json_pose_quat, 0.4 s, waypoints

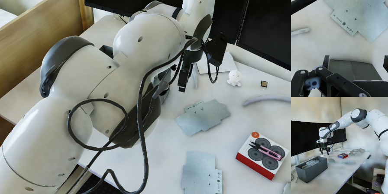R 700 -167 129, -2 3 -100, -100 -6 2, 88. Camera -72 -336 915, 62 25 -74, 38 -93 0
{"arm": {"position": [0.700, -0.167, 0.129], "rotation": [0.003, -0.727, 0.687, 0.017], "gripper": 0.088}}

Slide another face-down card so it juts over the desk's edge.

{"arm": {"position": [0.717, -0.201, 0.045], "rotation": [0.000, -0.513, 0.858, 0.002]}}
